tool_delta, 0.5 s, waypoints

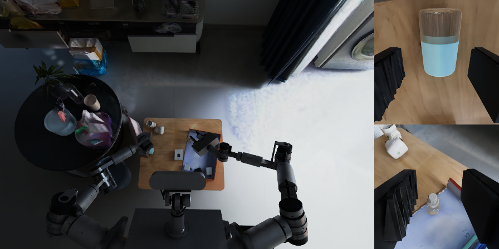R 69 1354 429, -47 63 62, 78 -3 62, 40. L -234 1463 365, 0 100 0, 17 0 99, 59. Camera 1529, 1 94 35, 100 -1 0

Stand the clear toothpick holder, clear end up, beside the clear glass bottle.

R500500500500500500498 L498502535500500500501
